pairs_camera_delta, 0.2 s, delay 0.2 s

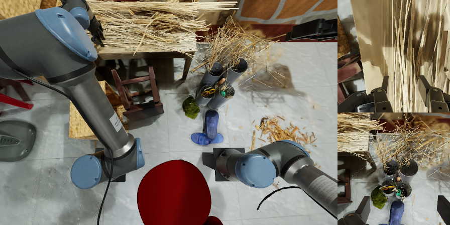R 368 -207 388, -3 -29 96, 100 -2 3, 88. L -409 -437 874, 1 26 97, 2 -97 26, 42. Camera 1183, 1 -24 -97

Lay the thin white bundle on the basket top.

L: position x=-1 y=-9 z=-30 rotation rx=+0.3 ry=-0.1 rz=+0.0 grip=-1
